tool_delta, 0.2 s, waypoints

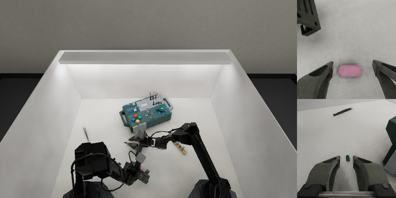R -116 939 458, -87 43 25, 28 2 96, 23. L -32 931 292, 31 81 50, 86 -2 -50, 60. Camera 975, 1 74 67, 100 -1 0

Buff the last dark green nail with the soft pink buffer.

R504501500500501499501 L495497500501499501501
